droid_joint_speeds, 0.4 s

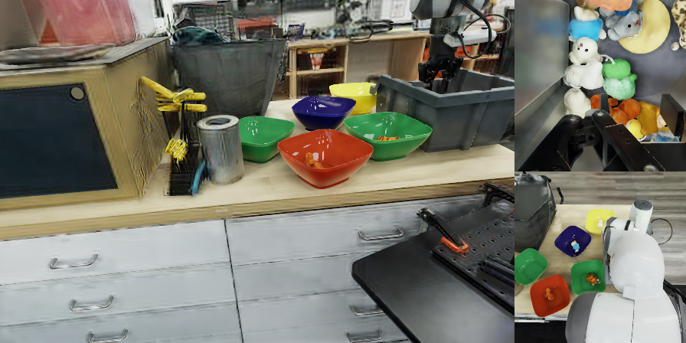R joints -17 30 -15 -104 7 134 -25, 554 -344 120, -2 -4 -100, 21 98 -4, 53. Camera -97 576 402, 81 -33 -49, -42 -91 -7

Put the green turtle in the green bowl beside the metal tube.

[-0.01, 0.00, 0.01, 0.00, -0.02, 0.00, 0.01, 0.39]
